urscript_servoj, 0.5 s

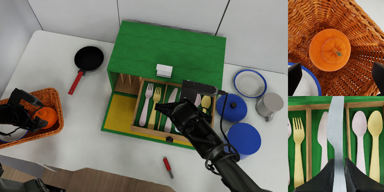R joints 44 92 -80 -23 64 52, 330 -106 242, 45 -2 -89, -5 -100 -1, 14. L joints 46 88 -45 -35 53 84, 252 409 112, 33 -29 -90, -32 -93 18, 98. Camera 12 -48 990, 42 8 -91, 20 -98 0
servoj([0.7735, 1.5987, -1.3918, -0.3964, 1.1150, 0.9133]) # right
rq_move(219) # right
servoj([0.8020, 1.5338, -0.7911, -0.6089, 0.9297, 1.4641]) # left
rq_move(4) # left

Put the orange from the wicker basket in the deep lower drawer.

servoj([0.8098, 1.6006, -1.3032, -0.5039, 1.0354, 1.0354]) # right
rq_move(255) # right
servoj([0.7860, 1.6135, -0.8016, -0.6433, 0.8709, 1.5003]) # left
rq_move(0) # left
